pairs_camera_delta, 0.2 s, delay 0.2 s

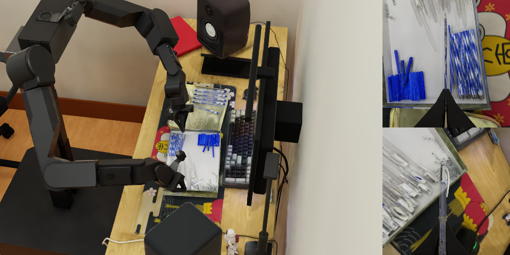R -30 216 2041, 57 48 66, 66 22 -72, 8. L -33 7 2266, 17 94 31, -94 6 34, 1. Camera 1726, 0 -68 -74

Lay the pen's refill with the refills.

R: position x=+16 y=+0 z=+8 rotation rx=-7.8 ry=-6.0 rz=+8.9 grip=-8 | L: position x=-9 y=+17 z=+17 rotation rx=+0.9 ry=-1.1 rz=+1.0 grip=-1
